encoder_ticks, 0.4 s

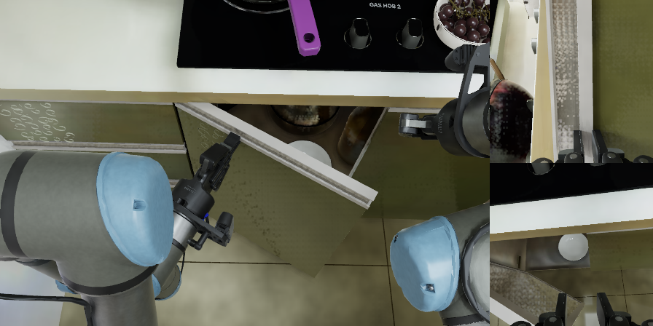R joints -72 -59 -114 -72 88 21, 401 -287 80, 43 9 -90, -3 -99 -12, 30. L joints -91 -121 -149 90 63 90, 448 4 -66, 87 -49 -1, -1 1 -100, 12. Camera 61 -30 694, 41 1 -91, 3 -100 0
1233,1376,756,1225,3054,2284,30,1010,669,349,3077,2764,3071,12

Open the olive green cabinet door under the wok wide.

1236,1371,756,1230,3061,2290,30,1069,669,332,3097,2666,3070,0
